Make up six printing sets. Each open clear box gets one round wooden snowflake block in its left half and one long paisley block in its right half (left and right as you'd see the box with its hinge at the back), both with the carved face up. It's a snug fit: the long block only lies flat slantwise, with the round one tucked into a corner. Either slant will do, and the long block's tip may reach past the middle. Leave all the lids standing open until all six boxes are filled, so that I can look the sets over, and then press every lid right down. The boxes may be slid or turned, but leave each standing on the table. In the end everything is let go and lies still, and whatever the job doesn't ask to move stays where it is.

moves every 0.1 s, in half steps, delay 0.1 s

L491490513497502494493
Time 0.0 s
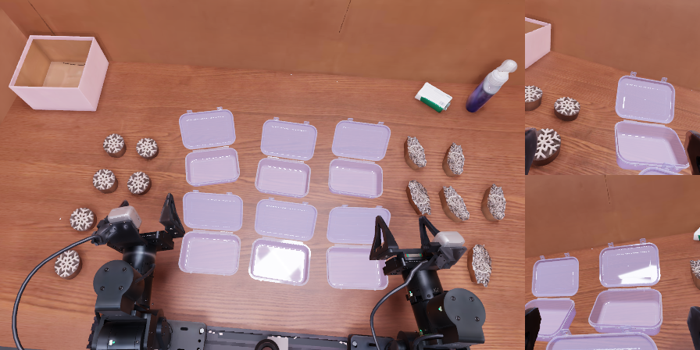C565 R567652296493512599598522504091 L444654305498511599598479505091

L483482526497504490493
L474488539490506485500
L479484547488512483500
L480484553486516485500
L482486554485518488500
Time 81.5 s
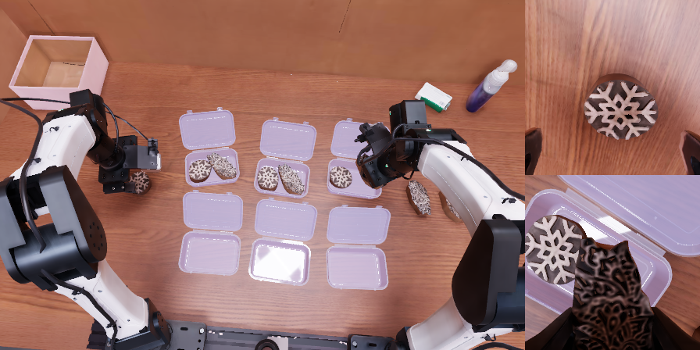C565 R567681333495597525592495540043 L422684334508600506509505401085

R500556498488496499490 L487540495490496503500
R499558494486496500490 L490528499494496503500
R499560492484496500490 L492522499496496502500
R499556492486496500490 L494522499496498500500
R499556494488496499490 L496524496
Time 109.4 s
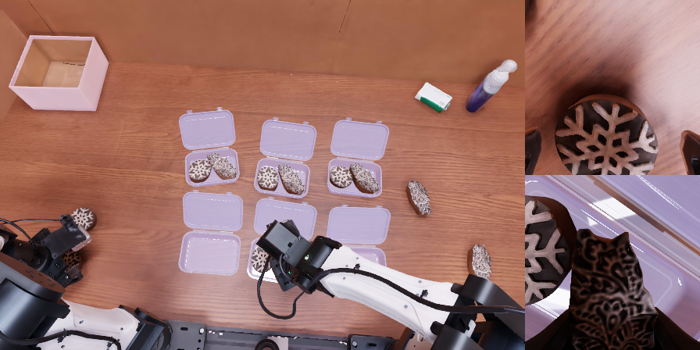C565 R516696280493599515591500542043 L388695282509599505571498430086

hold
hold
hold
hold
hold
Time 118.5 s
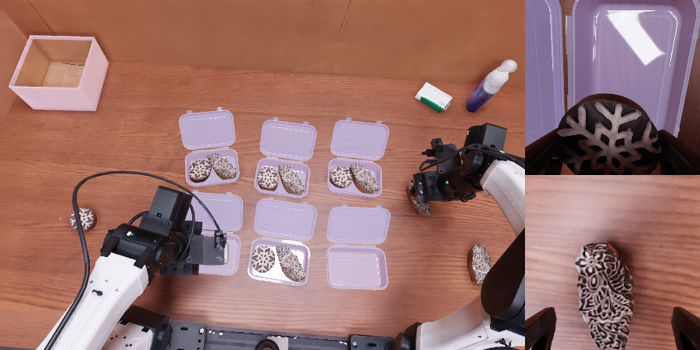C565 R602687322502598522600496505071 L464681288517597517495518402056

R483532496495496511500 L491538495483506510490
R486526500497496508500 L494534497485504508490
R486520502499496508500 L496530500489504505490
R486522500497496508500 L496532498487504506490
R486520500497496508500 L496528496489504505490
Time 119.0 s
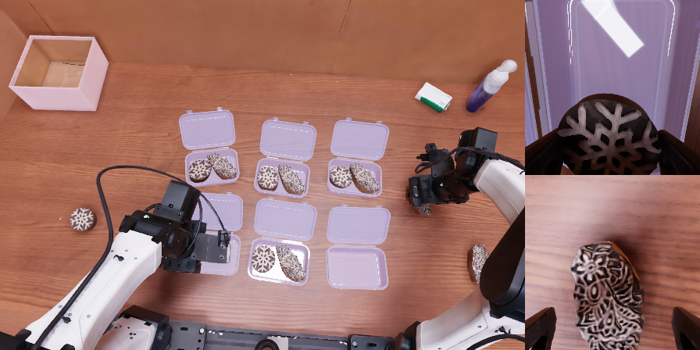C565 R601693322500598517600499506071 L463688288512599507492508401056

R488514501501496506500 L496522496490502503490
R490514501501496506500 L491520495491502505490
R490514499499496506500 L489518493491502507490
R489520495497498506500 L485518494491500509490
R489520495497498506500 L483518494491500511490
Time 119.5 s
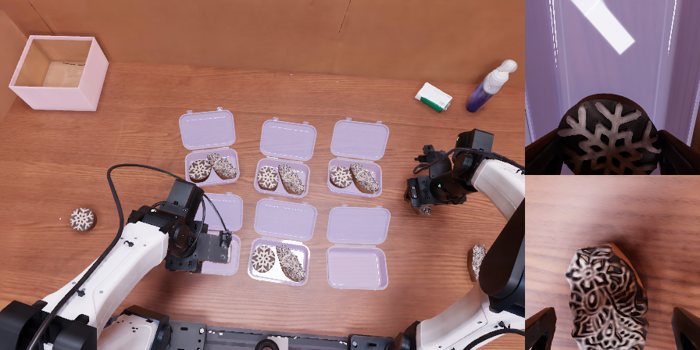C565 R601696322499599516600500506071 L463692288510599501491502400056

R490514497496498504500 L487516495493500509490
R490510497 L492510497495500507490
R492508499 L494506499
R492504499 L494506497
R492504499 L496504496
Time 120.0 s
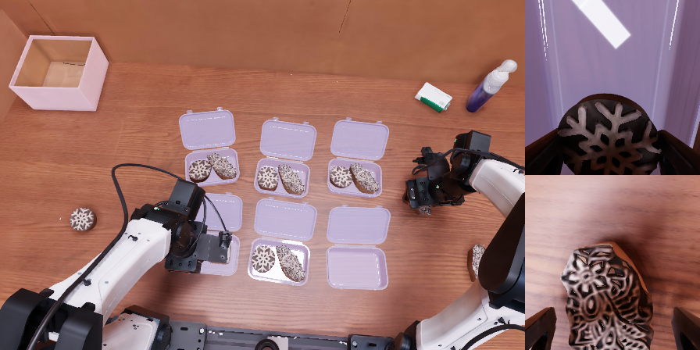C565 R601697321499599515600500506071 L462694287507600499491500400056

R492504499 L496504496
R492504499 L496504496
R492504499 L496504496
R492504499 L496504496
R492504499 L496504498
R492504499
R492502499
R492502501
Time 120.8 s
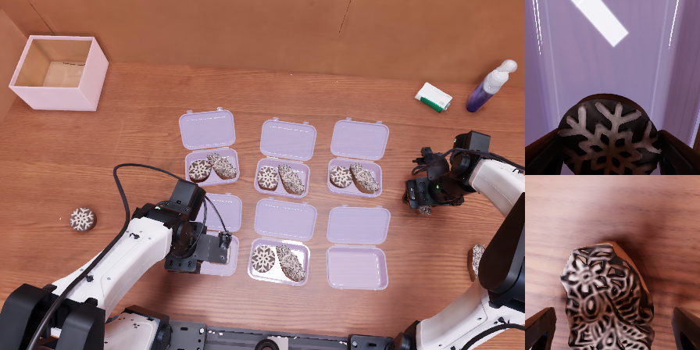C565 R601698321498599514600501506071 L461694287506600498491499400056

R492502501
R494502501
R494500501
R494500501
R494500501
R494500501
R494500501
R494500501
R494500501
R496500500
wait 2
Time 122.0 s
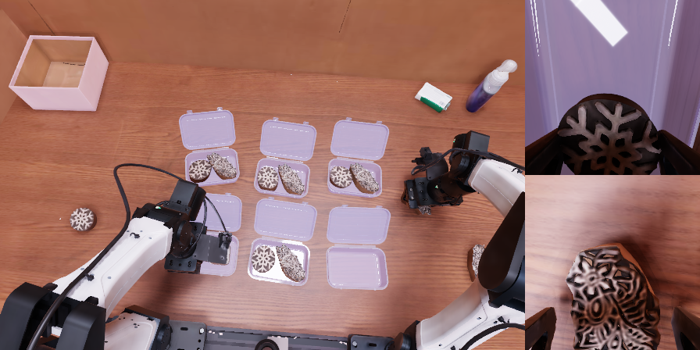C565 R600698321497599515600502506071 L461694287505600498491498400056

hold
R500500498500500500460 L502498502500500498514
R498500498500500500460 L502498502500500498506
R500500498500500500460
R500500498500500500460
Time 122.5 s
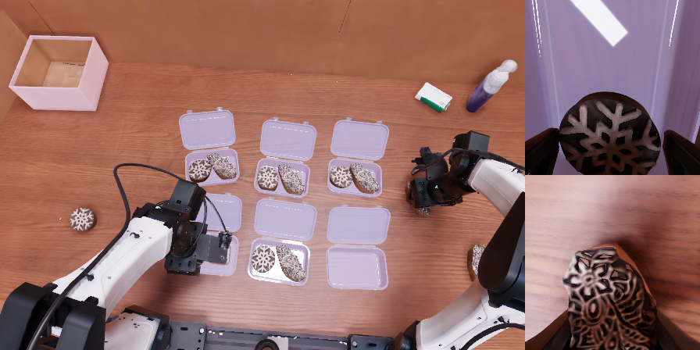C565 R600698321497599515600502506043 L461694287505600498490498400063

R500500498500500500460
R500500498500500500460
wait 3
L502484502508498497500
L502466504513498494500
R500468500506502499490 L500450504521496494500
R500436502512502497490 L503444506525496491500
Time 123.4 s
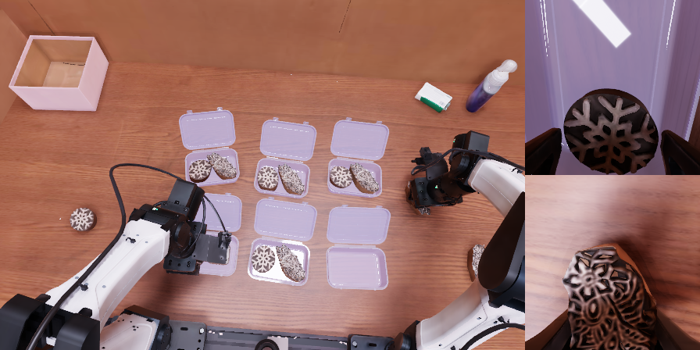C565 R600698321497599515600502506043 L461691287507600501490502400062

R503404508517502494490 L497440510521496492524
R508380521523504491490 L492438515513496494524
R509376523521504494490 L478448521509492495511
R511378527517504494490 L466456522508492497500
R506374532517502494490 L458474517504490498500
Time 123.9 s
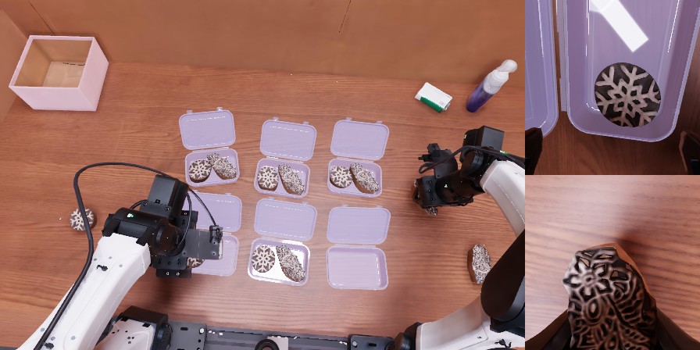C565 R598685318497599516600502506043 L459680289510599511496511401085

R498370532519500494490 L456484517500492498500
R497396530519500494490 L471492509
R489402525519500494490 L471494509498496498500
R477402515515500494490 L463492512500494498500
R456410503514498496490 L452492522502490500500
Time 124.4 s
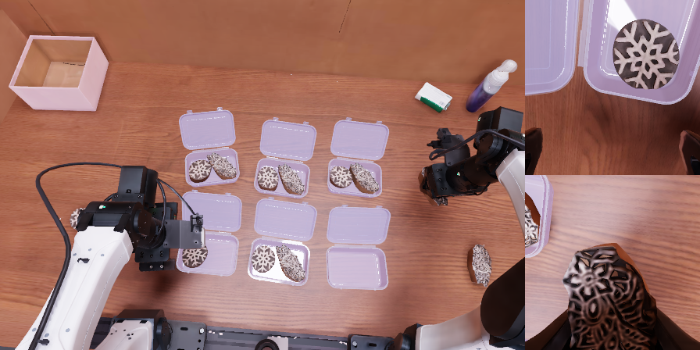C565 R596671318497599517600502509043 L450677292510599511504511401085

R443420498514498496490 L450492524504490500500
R462440500512500497490 L468496516
R460456501512502497490 L467498514502496500500
R452466499514502496490 L461498514502494500500
R433472492512500499490 L452498518502490500500
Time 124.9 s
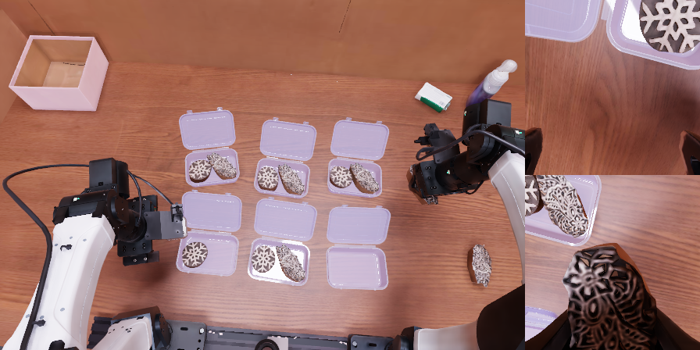C565 R584663316496598519599502514043 L441677295509599511513510401085

R428476486510500499490 L448496520502490502500
R430482484508502499490 L448498522502490502500
R432486486508502499490 L448498522502488502500
R432486486508504497490 L446498520502488500500
R432486486508504497490 L446498520502488500500
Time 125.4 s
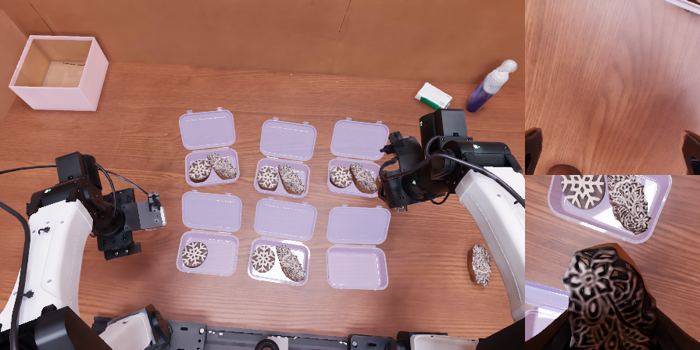C565 R567663312492598519598504522043 L429677299508599512523510403085

R434484485510504497490 L446498520502488500500
R436484487510504499490 L448498520502488502500
R434484487510504499490 L448498520502488502500
R432486488508504499490 L448498518502488500500
R434496487506504497490 L447500516500486500500
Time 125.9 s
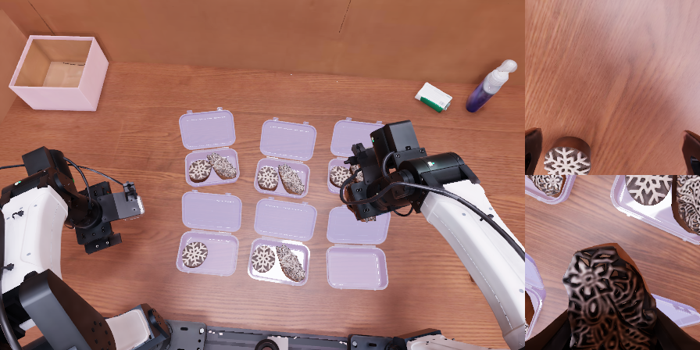C565 R549664307490598519596505528043 L418676302507599513533510406085

R434504489504506498490 L449500514498486498500
R462502498504508496490 L469500510500492500500
R458492505506508497490 L469500508498490500500
R447484510510506499490 L465500508498486498500
R453478513510506501490 L468502506498486498500
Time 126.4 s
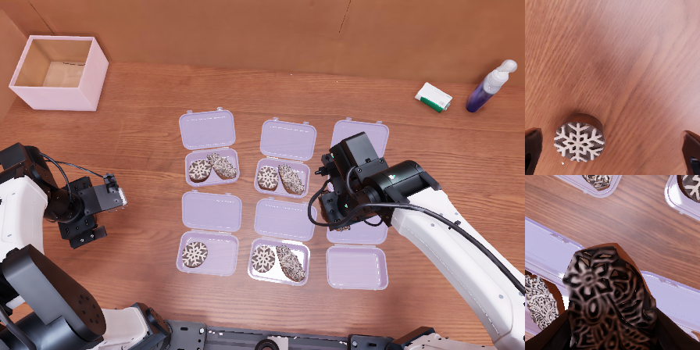C565 R536666302489598517595505531043 L408676305506599513541509409085

R447478514512506501490 L464504504498486500500
R437476513512506503490 L460504506498486500500
R419476509512502503490 L451504510496482500500
R417474509513504505490 L449508508496482500500
R415474512513504505490 L449510510496482502500
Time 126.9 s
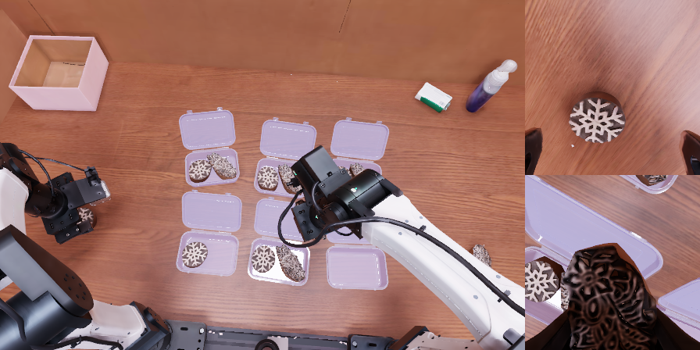C565 R523668298488598515593506536043 L399677308505599513548509413085

R415474510513504505490 L447512512498482504500
R413476510513504505490 L453516511496482504500
R413476510513504505490 L455520509496484502500
R413476510513504507490 L473532497494486501500
R410476508513504507490 L488542487494488499500
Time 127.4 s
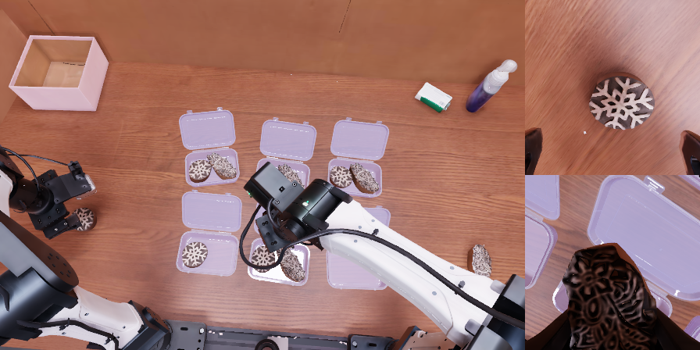C565 R506669293487598514591506541043 L391680310504599513555508417085

R412476506513502505490 L503532490494494499500
R414478504511502505490 L515528486492496497500
R414482506511502505490 L517524486492498497500
R412484508513504507490 L515522486492498497500
R416494507513504507490 L513522487492496497500
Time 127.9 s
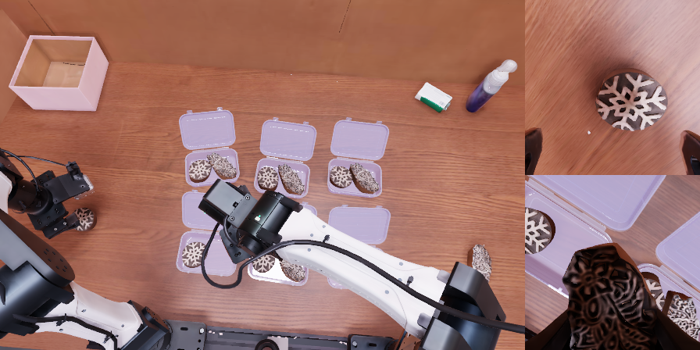C565 R489671289485598513589507546043 L389681311503599513557509418085

R422498509511504507490 L513522487492496497500
R445492516511506507490 L513520487492496497500
R460498519511506505490 L513520487492496499500
R470502518511506505490 L513518487494498499500
R472508517510504503490 L513520487492498499500
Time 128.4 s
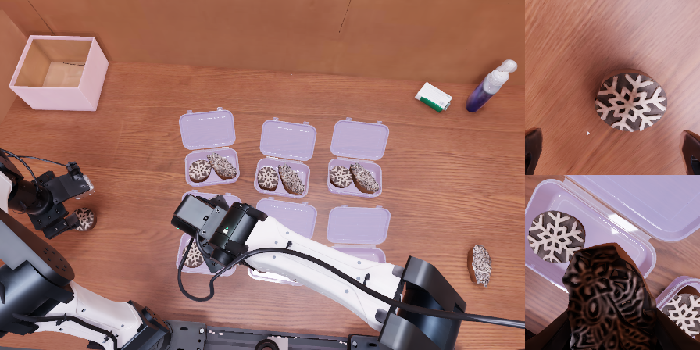C565 R479676286485598513588507547043 L389682311503599513557509418085

R477510513508504501490 L513520487492498497500
R483506514508506501490 L513518487494498497500
R488504515508506501490 L513518487494498499500
R490506515508506501490 L513518487494498499500
R494510515508506499490 L513518487494498497500
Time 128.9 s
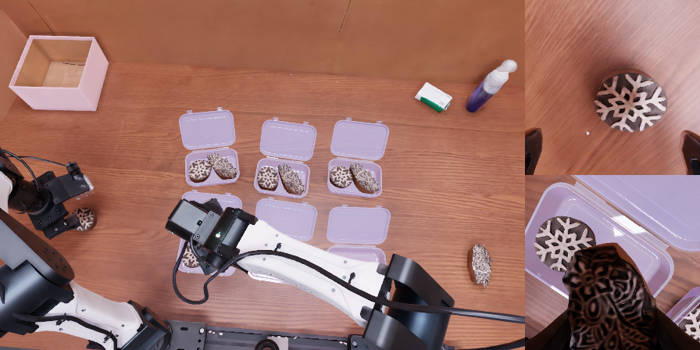C565 R476679286483598513587508548043 L389682311503599513557509418085

R495516513508504497490 L513518487494498497500
R497518512508504497490 L513516488494498499500
R497514512508504499490 L515516488494498499500
R499506512508506499490 L513518488494498497500
R499500512508506497490 L513516487494498499500
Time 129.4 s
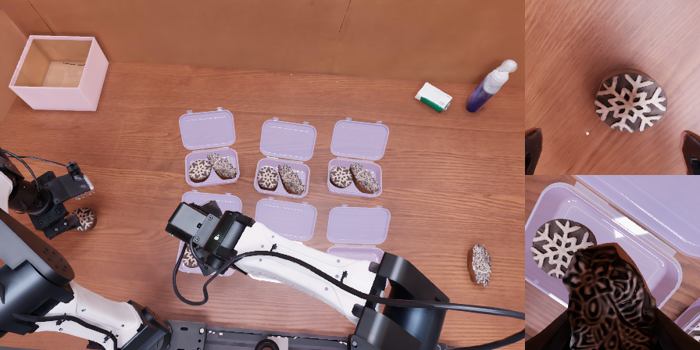C565 R475682286483598514587508548043 L389682311503599513557509418085

R498496514508506499490 L513516487494498499500
R498496514508506499490 L513518487494498499500
R498496514508506499490 L513518487494498499500
R498496514508504499490 L513516487494498497500
R498496514508504499490 L513516487492498497500
R498496514508504499490 L513516488494498499500
R498496514508506499490 L513516488494498499500
R498496514508506499490 L513516487494498497500
R497496512506504499490 L513516487494498497500
R497496512506504499490 L513516488494498499500
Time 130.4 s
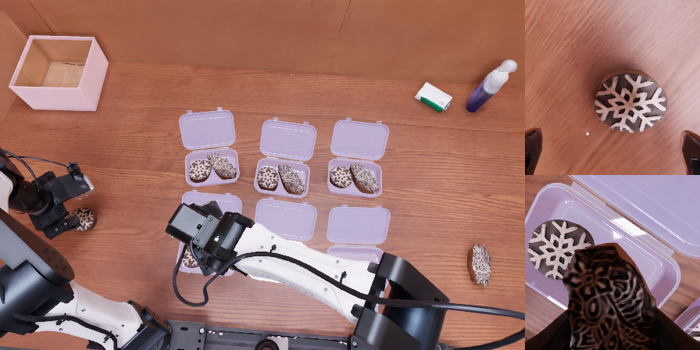C565 R476682286484598515588508547043 L389682311503599513557509418085

R497496512 L513516488494498499500
R497496510 L513516488494498497500
R497496510 L513516487494498497500
R497496510 L513516488494498499500
R497496510 L513516488494498499500
R497496510 L513516488494498497500
R497496508 L513516487494498497500
R495496507 L513516488494498499500
R495496507 L513516488494498499500
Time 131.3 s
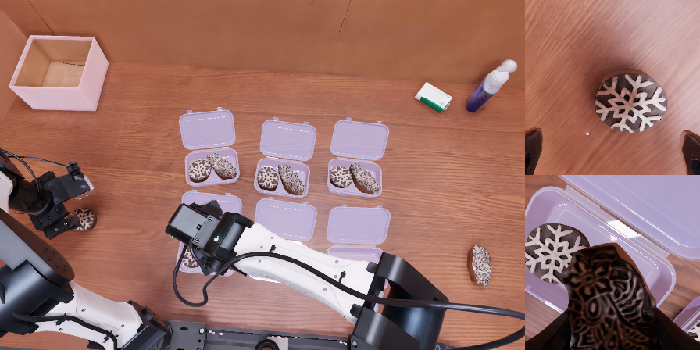C565 R476682287485597517588506546043 L389682311503599513557509418085

R494494505 L513516488492498497500
R494494505 L513516487494498497500
R494494505 L513516487494498499500
R494494505 L513516488494498499500
R490506501498502502490 L515524486487500493500
R486518500494502503490 L514532484483500488500
R486532500494502501490 L509544489483500490500
R488538497492502499490 L502542500489500495500
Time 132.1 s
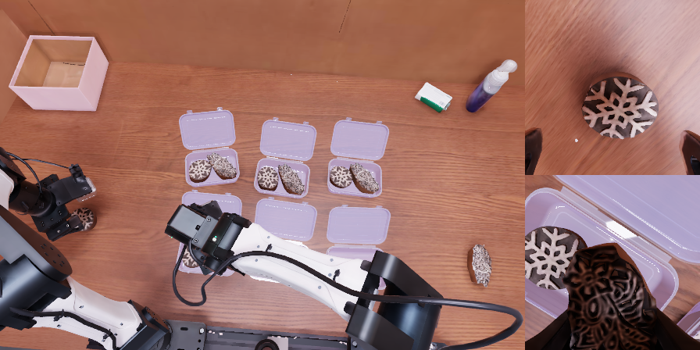C565 R476685287486598517589505545043 L390685309508599508557502418085

R490524497494500501490 L500528502494500499500
R490520497494500501490 L498524502
R490516497 L498522502
R490520497494500501490 L500524500
R491518495494500501490 L504524496
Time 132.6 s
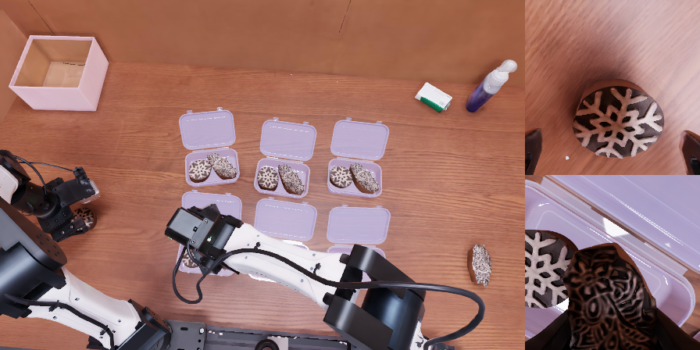C565 R475692288488598515589504545043 L390690310510599506557499418085

R494516497 L507526491
R492510499496500502490 L511528489494500499500
R492510499 L515530486492500499500
R494514499496498500490 L516532484492500497500
R496512498 L516530482492498497500
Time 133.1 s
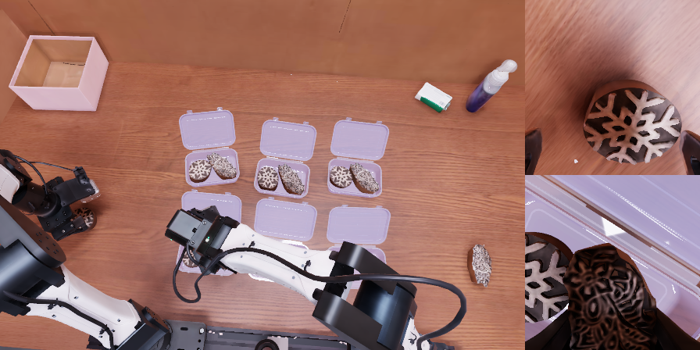C565 R475695288490598514590503544043 L389692311508599508557502418085

R496506498 L516526482492498497500
R494500499 L516524484492498497500
R494496499 L516524484492498497500
R494496499 L516524484492498497500
R494498499 L516524482492498497500
R494498499 L516524482492498497500
R494498499 L516522484492500497500
R494496499 L516522484492500497500
R494498499 L516522484492500497500
R494498499 L514522484492500497500
R494498499 L516522484492500497500
R494496499 L514522484492500497500
R494496499 L514522484492500497500
R494496501 L514522484492500497500
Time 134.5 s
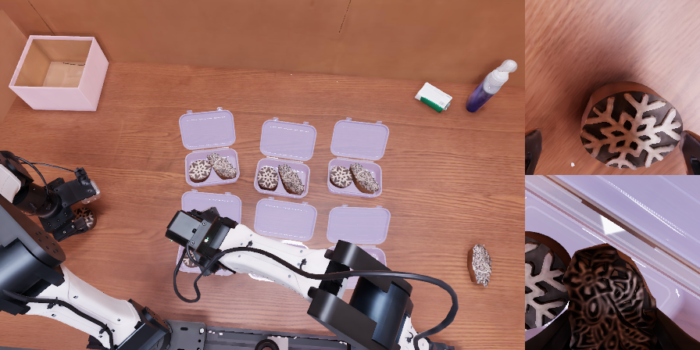C565 R475697288490599514590503545043 L389693311509599507558501418085

R494496501 L514522484492500497500
R494496501 L514522484492498497500
R496496500 L514522484492498497500
R494496501 L514522484492500497500
R494496503 L514522484492500497500
R496496502 L514522484492500497500
R496496502 L514522484492500497500
R496496502 L514522484492498497500
R496496502 L514522484492498497500
R496496502 L514522484492500497500
R496496502 L516522484492500497500
R496496502 L518506482492500497506
R496496502 L522490479492500497506
R496496502 L525498475489500495500
R496496502 L522504479492500497500
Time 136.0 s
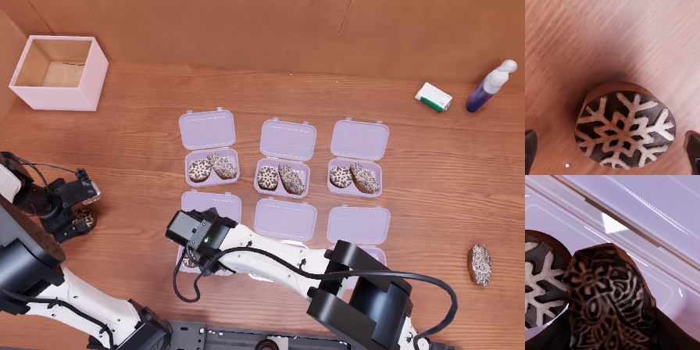C565 R474697287490599513589503545043 L390693310510599506558499418091

L518508484492500499500
L517512486494500499500
L515516488
L515520488
L511522493
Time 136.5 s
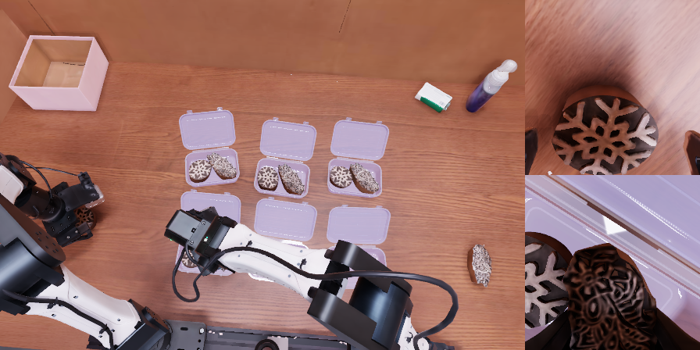C565 R474697288489599513589504545043 L391694308512599503557496418091

L511520493
L513518490494500499500
L513514490494500499500
L511512493
L511510493
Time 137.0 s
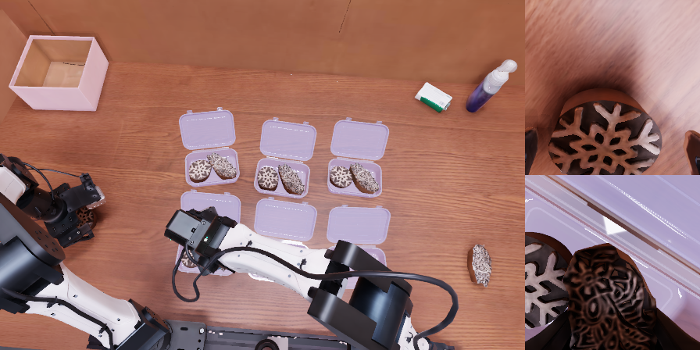C565 R474697288489599513589504545043 L391696308511599503557496418091

L511510493
L511510493
L511510493
L511510493
L511510493
L511510491
L511508493
L506506495
L504504498
L504504498
L504502498
L504504498
L504502498
L504502498
L504502498
L504502498
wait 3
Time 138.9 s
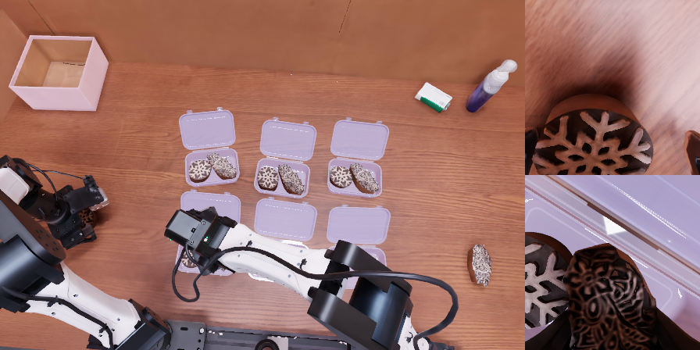C565 R474697288489599513589504545043 L393697307512599501557494418091

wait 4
R502500500500500500514 L493492507502500504500
R502500500500500500508 L487486513507500505500
R502500500500500500506 L487486513506500503460
L491486511504500504460
L491486509504500504460
L491486509504500504460
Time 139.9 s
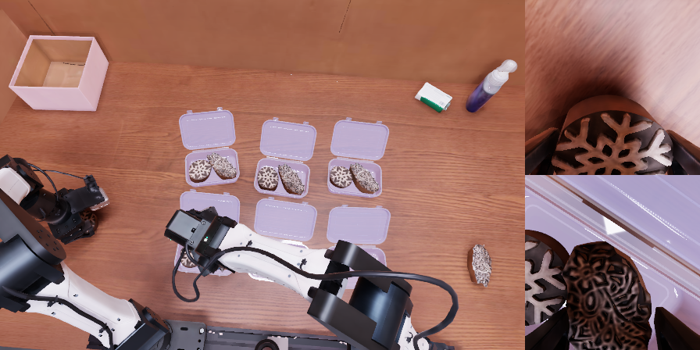C565 R474697288489599513589504545050 L392697307511599502557495418064

L491486509504500504460
L491486509504500504460
R500470500502498504500 L491486509
R498440500507498507500 L491486509
R498436502507498509500 L491486509
R499412510510500513500 L491486509
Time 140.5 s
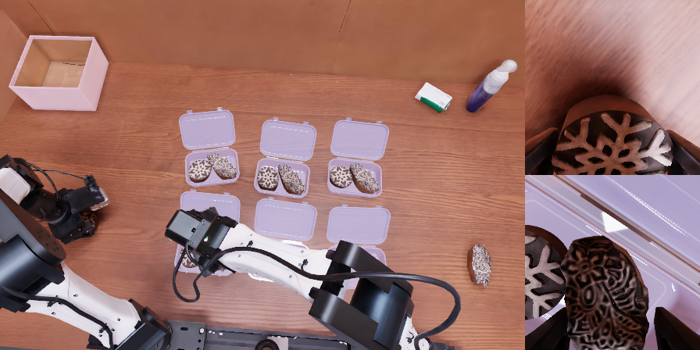C565 R475695287489599513589504546050 L392697307511599502557495418064

R506400513510502513500 L491486509
R503418512509502511500 L495488507
R525436507507508507522 L496464504507498505490
R557458502504512502522 L496438504511496509490
R562472499504514498511 L496440504511496509490
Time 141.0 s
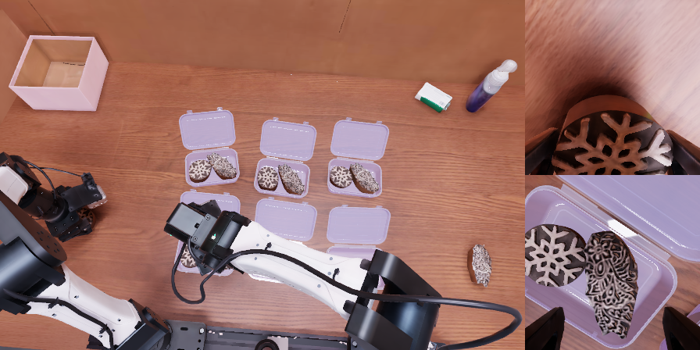C565 R476683287485598516589507545066 L391694308508600504558499418064

R570480498504514498500 L501434506511498509490
R572484500504516500500 L507432505509500505490
R561488501504514500500 L507446507507500505490
R561486505506514501500 L530460501506504501490
R566490501506514499500 L561478485499506494490
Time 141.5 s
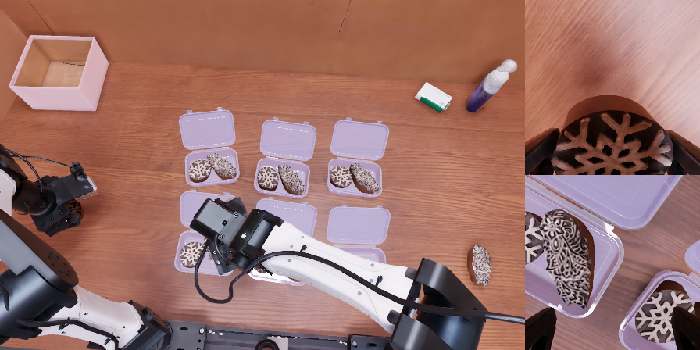C565 R487680287485598517592507540071 L391680310502599512558509419064

R564494499504512498500 L564492479497504490490
R568492500506512499500 L574500476497506488490
R578494499506510497500 L582506475497506488490
R592496498506512495500 L598506473497508488490
R594496497506514495500 L600506475499508488490
